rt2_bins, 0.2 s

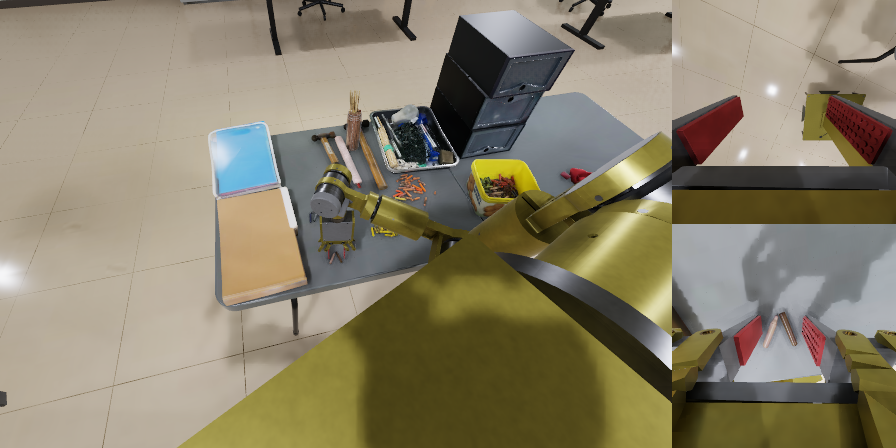R 423 -306 15, 1 0 -100, -55 -84 0, 46. L 411 439 252, -1 0 -100, 0 -100 0, 83. Base. Head -35 54. Camera 51 -38 824, 47 -34 -81, -58 -81 0

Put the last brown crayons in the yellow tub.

0 128 128 128 128 128 128 151 128 128 128 128 128 128 0 128 128 128 128 128
